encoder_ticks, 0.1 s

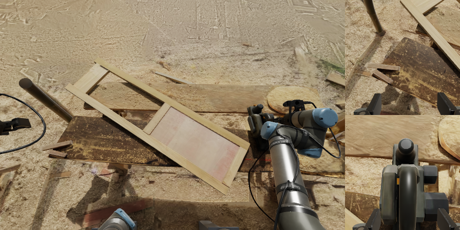R joints -108 -106 -97 -48 97 -19, 597 -607 200, 37 1 -93, 3 -100 0, 74. L joints -44 -80 -84 -87 82 24, 459 533 471, 35 13 -93, 35 -94 0, 74. Camera 224 -39 1081, 43 0 -90, -1 -100 0
818,841,948,1498,3157,1830,74,1549,1140,1091,1055,2979,2325,74

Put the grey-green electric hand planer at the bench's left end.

821,822,944,1522,3155,1837,74,1549,1140,1091,1055,2979,2325,74
